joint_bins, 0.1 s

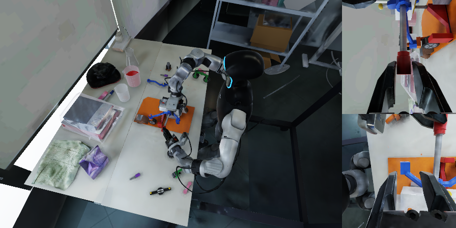R joints -113 -29 76 12 83 72 36, 253 60 151, -8 40 -91, 98 -11 -14, 29. L joints -26 76 -50 5 35 -30 37, 302 139 106, 64 -77 -2, 0 2 -100, 18. Camera 200 532 902, 9 -53 -85, -99 -16 0

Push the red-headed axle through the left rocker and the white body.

132 122 125 123 128 123 128 93 128 128 128 128 128 128 128 0
